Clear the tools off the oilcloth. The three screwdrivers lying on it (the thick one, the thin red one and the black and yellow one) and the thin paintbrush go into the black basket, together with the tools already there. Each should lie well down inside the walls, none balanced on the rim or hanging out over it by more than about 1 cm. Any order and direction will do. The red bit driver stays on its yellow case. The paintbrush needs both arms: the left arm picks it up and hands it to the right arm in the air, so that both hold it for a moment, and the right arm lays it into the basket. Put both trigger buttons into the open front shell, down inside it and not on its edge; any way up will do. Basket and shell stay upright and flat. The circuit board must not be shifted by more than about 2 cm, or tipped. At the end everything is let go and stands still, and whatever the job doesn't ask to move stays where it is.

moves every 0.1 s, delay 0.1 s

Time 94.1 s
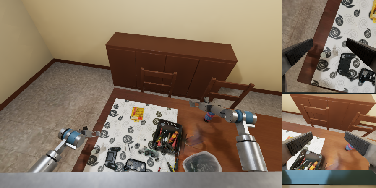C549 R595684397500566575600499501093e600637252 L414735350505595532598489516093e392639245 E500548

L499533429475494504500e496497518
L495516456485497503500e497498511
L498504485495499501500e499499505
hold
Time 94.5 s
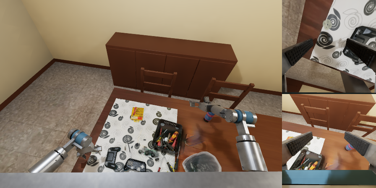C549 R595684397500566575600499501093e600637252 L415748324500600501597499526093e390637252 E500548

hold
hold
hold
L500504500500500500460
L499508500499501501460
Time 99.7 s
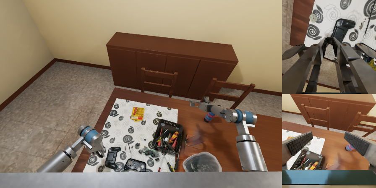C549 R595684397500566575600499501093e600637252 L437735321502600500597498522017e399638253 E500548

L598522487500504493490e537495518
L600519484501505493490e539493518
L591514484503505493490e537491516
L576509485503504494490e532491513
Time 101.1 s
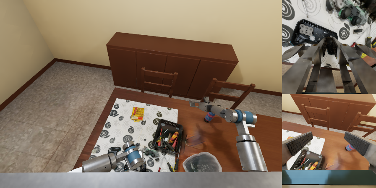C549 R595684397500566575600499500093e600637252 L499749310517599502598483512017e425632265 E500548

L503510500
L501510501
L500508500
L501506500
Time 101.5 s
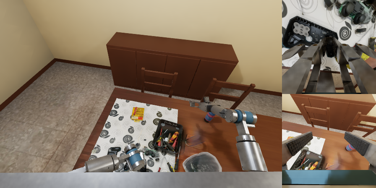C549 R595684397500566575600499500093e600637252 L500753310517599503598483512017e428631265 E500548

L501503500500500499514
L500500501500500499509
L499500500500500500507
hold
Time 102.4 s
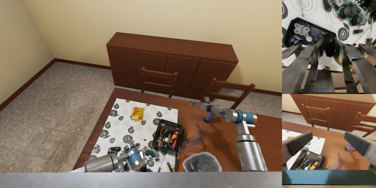C549 R595684397500566575600499500093e600637252 L500750311518598503598482512025e426632265 E500548

L483476495500500500515
L488487496500500501509
L496498499
hold
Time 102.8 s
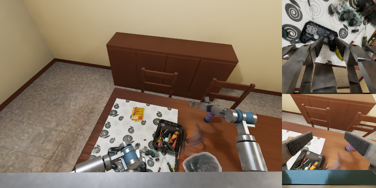C549 R595684397500566575600499500093e600637252 L496742310517598503598483512039e418635261 E500548

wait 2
L479505495498493502500e491504491
L430514484495477509500e473512472
L393518475495467514500e460515458
L409512478497475512500e467510465
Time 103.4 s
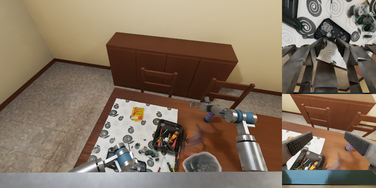C549 R595684397500566575600499500093e600637252 L477745305508600502593492536039e413637255 E500548

L459505489498491506500e486503485
L493501498
hold
hold
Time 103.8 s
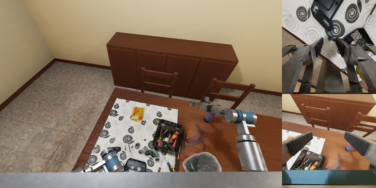C549 R595684397500566575600499501093e600637252 L459748301499600500587501550039e406640247 E500548

hold
L501504500
L501508500500501500500
L501509501501502500500
L501509501
L501509501500502500500
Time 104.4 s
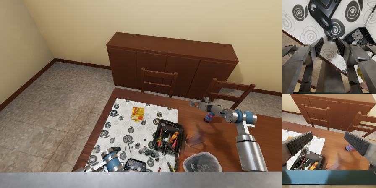C549 R595684397500566575600499501093e600637252 L459751301500600500587500548039e406640248 E500548

L502509501
L502508501500502500500
L501508500e498499507
L500508500
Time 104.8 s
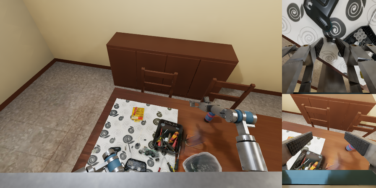C549 R595684397500566575600499501093e600637252 L460754301500600501589500546039e407639249 E500548

L500505501
L500504500
L500504500
L500502500
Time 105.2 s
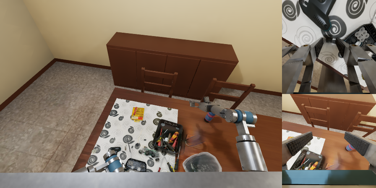C549 R595684397500566575600499501093e600637252 L460757301500600501589500545039e407639251 E500548

L500502501
L500502500
L500501500
L500502500
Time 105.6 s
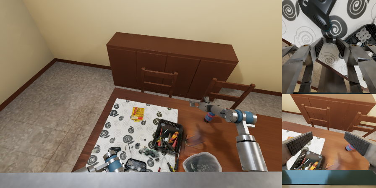C549 R595684397500566575600499501093e600637252 L460758301500600501589500545039e407639251 E500548

L500502500
L500500500
L500500500
L500500500
L500499500
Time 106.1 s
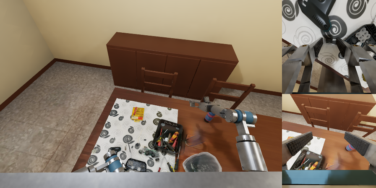C549 R595684397500566575600499501093e600637252 L460758301500600501589500545041e407639251 E500548

hold
L500499499
L500498499
L499499499500500500460
L499499500500500500460
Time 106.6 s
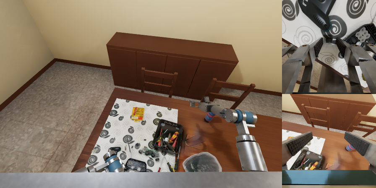C549 R595684397500566575600499501093e600637252 L460757301500600501589500545033e407639251 E500548

L499500500500500501474
L500500498499500500479
L499498499499500500479
L500499499500500500479
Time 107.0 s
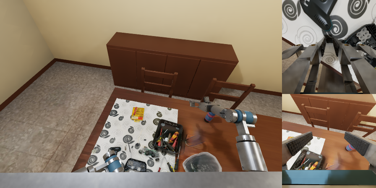C549 R595684397500566575600499501093e600637252 L460757301499600500589500545022e407639251 E500548

L501481500
L501461501
L510459504
L519464507
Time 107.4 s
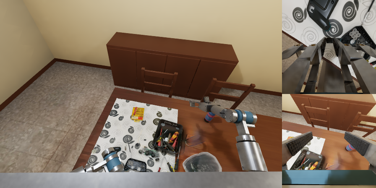C549 R595684397500566575600499501093e600637252 L461747301499600500589500545022e405639249 E500548

L513480505
L504495502
hold
hold
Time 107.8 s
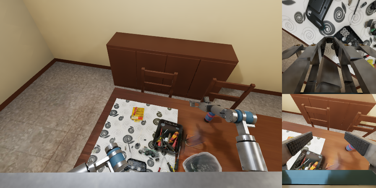C549 R595684397500566575600499501093e600637252 L466739303500600501589499545022e409639252 E500548

hold
L506502502500502500490e503499504
L522508507500508498490e512496513
L538512514500515496490e520493522
L547513519501518495490e526489529
L546511520502517495490e526486529
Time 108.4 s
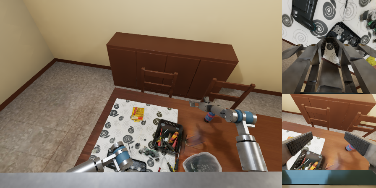C549 R595684397500566575600499501093e600637252 L476744307503600500595497530022e414637257 E500548

L537507517502514496490e522487524
L522503512501509497490e514491515
L508501506501503499490e505496506
L502500501
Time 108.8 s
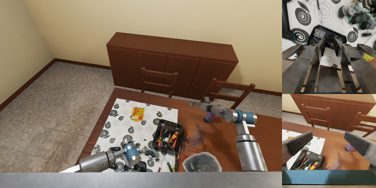C549 R595684397500566575600499501093e600637252 L489747312508600501599492513022e422632266 E500548

hold
hold
hold
L502506501
L503511502
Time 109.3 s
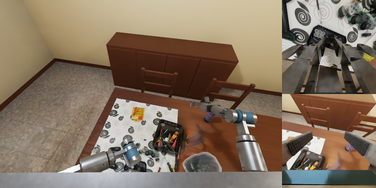C549 R595684397500566575600499501093e600637252 L489747312508600501599492513022e423632267 E500548

L503509502
L502509501
L501510500
L501508500
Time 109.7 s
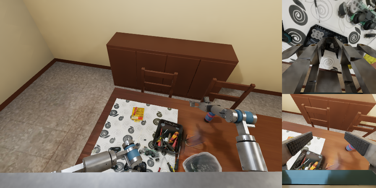C549 R595684397500566575600499501093e600637252 L490752313508600501599492512022e425631268 E500548

L500506500
L500503501499501500514
L500500501499501500509
L501499501500500500507
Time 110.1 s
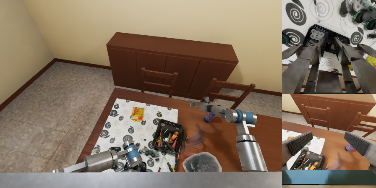C549 R595684397500566575600499501093e600637252 L490754313508600501599492512026e427630269 E500548

hold
hold
hold
L500488500
L500476500
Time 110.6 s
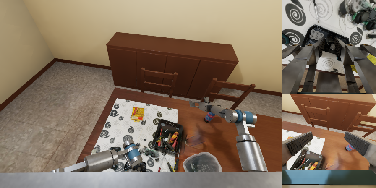C549 R595684397500566575600499501093e600637252 L490753313508600501599492512030e426630269 E500548

L496475506
L494477512
L496487508
L499497502
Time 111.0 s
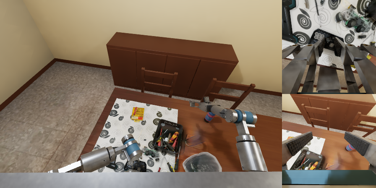C549 R595684397500566575600499501093e600637252 L490743316508600501599492512030e423631269 E500548

hold
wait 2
L500502506501499498500e496502498
L497507524503496493500e491504495
L490511545507492488500e485506492
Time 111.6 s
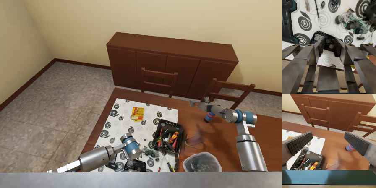C549 R595684397500566575600499501093e600637252 L489743319511599502598489513030e421631268 E500548

L479512560511490487500e481507490
L466510564512489490500e483506490
L462506556511490493500e486505491
L472503536508494496500e491503494
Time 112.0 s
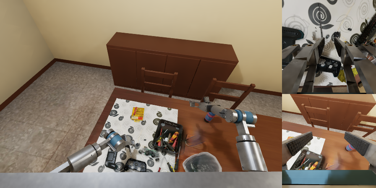C549 R595684397500566575600499500093e600637252 L479747344526594520592469523030e415634265 E500548

L488501513503498498500e496501497
L498501502
hold
hold
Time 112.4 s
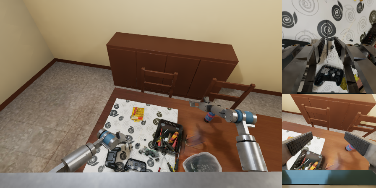C549 R595684397500566575600499500093e600637252 L473748350528593526591466525030e413635263 E500548

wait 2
L503503493499500502500e504500499
L507510478498502508500e512499500
L509515466498505515500e519497501
L509512466500506519500e525495502
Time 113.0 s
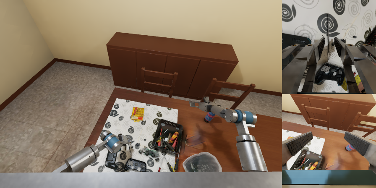C549 R595684397500566575600499501093e600637252 L475751344520595523594474524030e416634263 E500548

L507503478504505519500e526494502
L505495491507504515500e522495501
L504493498506503509500e514497499
L502497500502502504500e506498500
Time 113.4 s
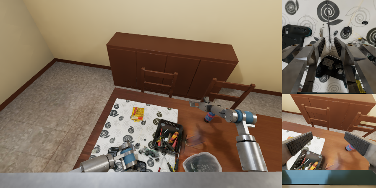C549 R595684397500566575600499500093e600637252 L477752336498596528598496518030e425632264 E500548

hold
hold
hold
hold
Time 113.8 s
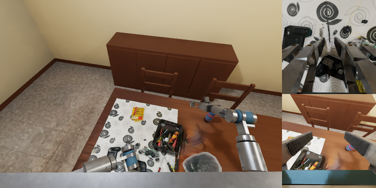C549 R595684397500566575600499501093e600637252 L478752336497596529599498517030e426632264 E500548

L499501500500500500491
L500503500500500500491
L500504500500499500494
L500503501
L500503501e497499506
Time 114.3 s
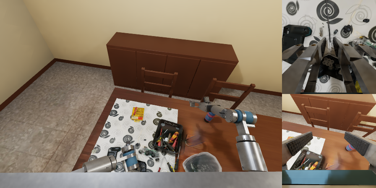C549 R595684397500566575600499501093e600637252 L478753335496596529599499517021e427631264 E500548

L500503501e497499507
L501503500
L500503500
L500503501
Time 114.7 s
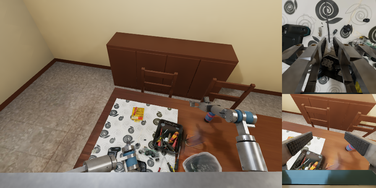C549 R595684397500566575600499501093e600637252 L478754336496596529598498517021e427631266 E500548

L500503501
L501503501
L500503500
L500502500
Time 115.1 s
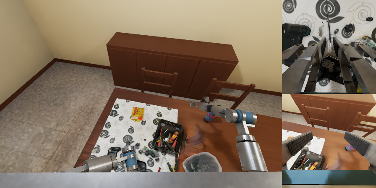C549 R595684397500566575600499501093e600637252 L477756336496596529598499517021e428630267 E500548

hold
L500501501
L500502500
L500502500
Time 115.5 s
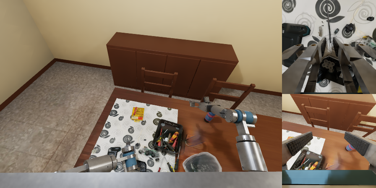C549 R595684397500566575600499501093e600637252 L477756336496596529598499517021e428630267 E500548

L500502500
L500500500
L500500500
hold
